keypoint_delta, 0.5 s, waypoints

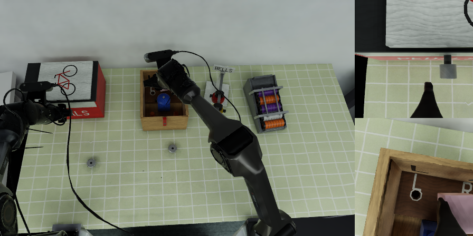R -16 801 504, -9 90 43, 97 0 22, 28. L -351 769 361, -3 90 43, 100 0 7, 52. Camera 909, 4 91 42, 100 -4 0

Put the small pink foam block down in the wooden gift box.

R499509501502499501493499499 L501499501494501499503500500
